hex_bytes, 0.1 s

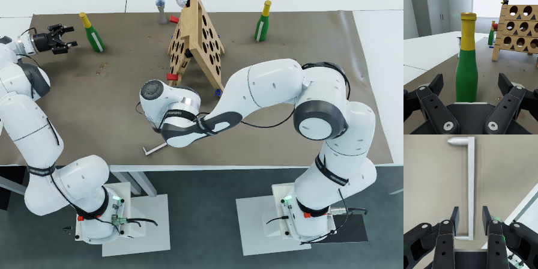R -156 1090 452, -1 100 0, 50 0 -87, 36. L -565 1040 910, 94 10 33, 34 -4 -94, 87. Camera 1160, -1 92 39, 100 2 0

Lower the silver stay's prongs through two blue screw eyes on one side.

80080080080080080096B7EE7F97FD8098047FE000
